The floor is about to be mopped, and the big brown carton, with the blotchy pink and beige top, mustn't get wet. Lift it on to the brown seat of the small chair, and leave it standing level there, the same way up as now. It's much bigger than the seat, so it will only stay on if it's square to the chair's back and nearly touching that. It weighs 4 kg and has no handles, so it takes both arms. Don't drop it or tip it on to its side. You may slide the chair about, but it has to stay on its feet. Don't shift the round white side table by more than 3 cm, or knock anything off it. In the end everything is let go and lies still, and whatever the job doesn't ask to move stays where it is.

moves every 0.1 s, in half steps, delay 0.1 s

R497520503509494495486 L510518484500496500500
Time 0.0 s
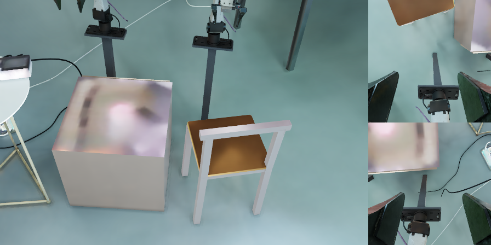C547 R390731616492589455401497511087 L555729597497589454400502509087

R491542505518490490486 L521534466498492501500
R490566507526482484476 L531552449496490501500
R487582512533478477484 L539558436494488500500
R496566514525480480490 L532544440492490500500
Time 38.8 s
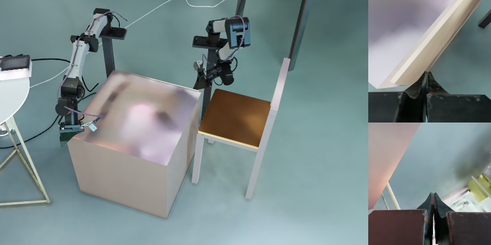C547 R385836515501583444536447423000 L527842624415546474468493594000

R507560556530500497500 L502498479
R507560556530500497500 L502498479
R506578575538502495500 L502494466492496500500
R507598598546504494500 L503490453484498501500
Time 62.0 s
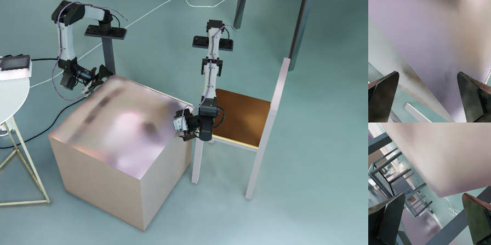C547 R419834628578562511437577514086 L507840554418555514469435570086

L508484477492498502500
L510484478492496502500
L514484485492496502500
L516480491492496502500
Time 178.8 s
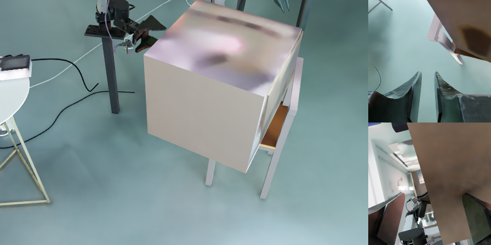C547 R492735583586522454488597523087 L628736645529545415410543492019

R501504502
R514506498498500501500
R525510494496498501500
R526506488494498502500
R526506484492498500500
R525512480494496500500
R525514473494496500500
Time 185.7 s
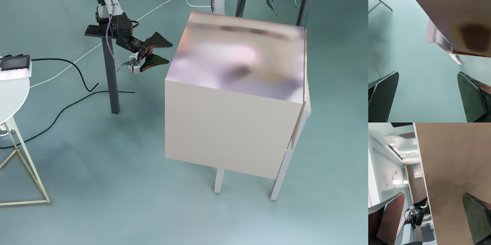C547 R498734554589519459485598514088 L628736645529545415410543492087

R456512534499494502500
R470520532503492503500
R483522526503492503500
R488522522503492503500
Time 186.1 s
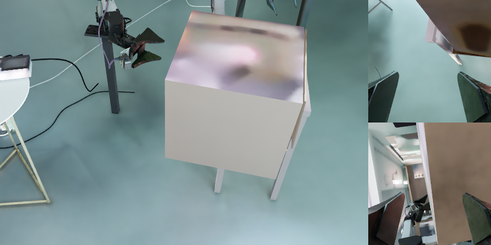C547 R492732556589518458486598512088 L628736645529545415410543492087

R489522520503494503500
R489522520505494503500
R489520518505496503500
R489518518505496503500
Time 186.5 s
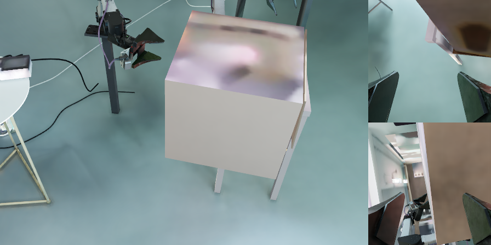C547 R491733557590518459486598512088 L628736645529545415410543492087

R491516513503496503500
R495510510
R498508507
R501508504
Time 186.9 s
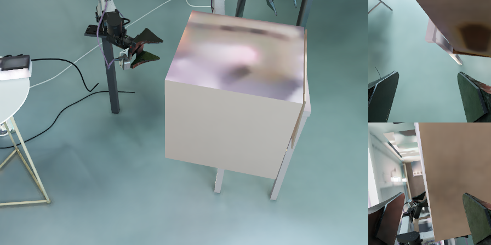C547 R490734559590519461485598512088 L628736645529545415410543492087

R501506502
R500506500
R500506500
R500506500
R500504500
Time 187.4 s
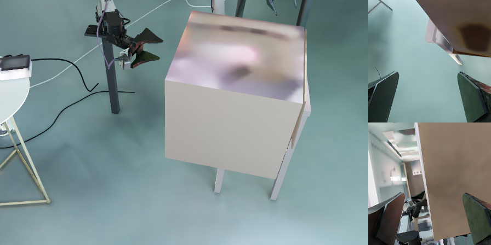C547 R490735559590519461485598512088 L628736645529545415410543492087

hold
hold
hold
hold
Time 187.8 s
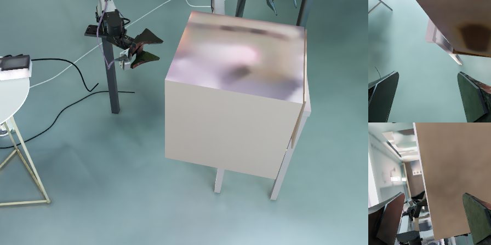C547 R490735559590520461484598513088 L628736645529545415410543492087

hold
hold
hold
hold
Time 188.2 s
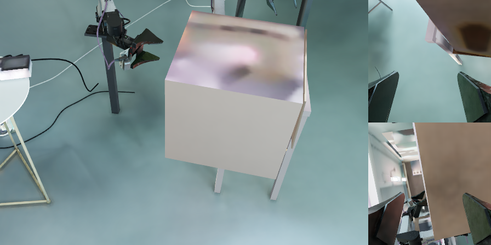C547 R490735559590520461484598513088 L628736645529545415410543492087

hold
hold
hold
hold
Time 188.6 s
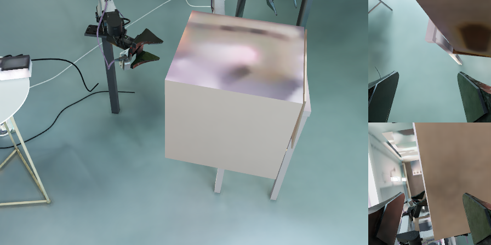C547 R490735559590520461484598513088 L628736645529545415410543492087

hold
hold
hold
hold
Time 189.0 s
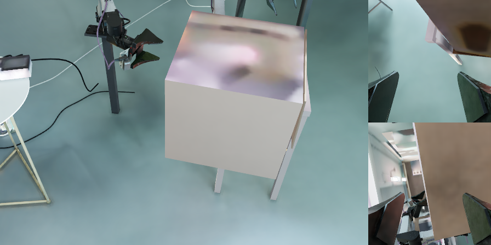C547 R490735559590520461484598513088 L628736645529545415410543492087

done
